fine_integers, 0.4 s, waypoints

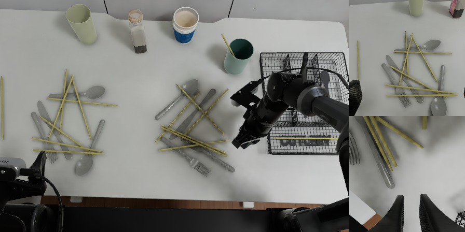R 205 -202 79, -27 16 -95, 61 -73 -30, 14. L 114 298 266, 83 0 -56, -2 -100 -4, 100. Camera -1 -1 845, 33 -1 -94, 1 -100 2
20463,-20231,7851,-26987,-9997,2984,1441,11382,29792,26632,-27566,550,-14600,9980

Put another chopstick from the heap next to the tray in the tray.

19862,-14038,7894,-23913,-15511,3198,1407,11386,29789,26635,-27567,551,-14601,9980
